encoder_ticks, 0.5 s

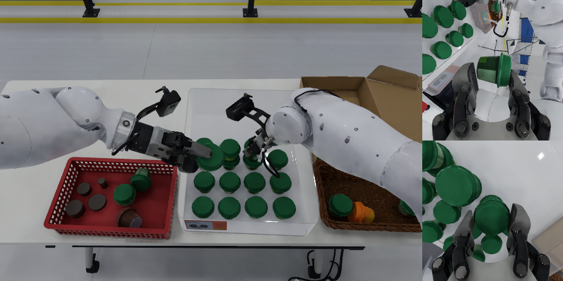R joints -1 -75 -17 -48 2 -9 46, 610 -83 97, 31 29 -91, 70 -72 0, 60. L joints -24 -65 57 -69 -98 -36 -56, 476 48 255, -8 -91 -41, -19 -39 90, 52. Camera 153 18 773, 57 2 -82, 1 -100 -2
2032,1195,1855,1499,2074,1946,2568,60,1779,1307,2695,1258,937,1643,1413,52

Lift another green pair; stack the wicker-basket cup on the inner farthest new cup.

2022,1187,1852,1516,2071,1940,2561,49,1819,1308,2653,1297,927,1653,1377,42
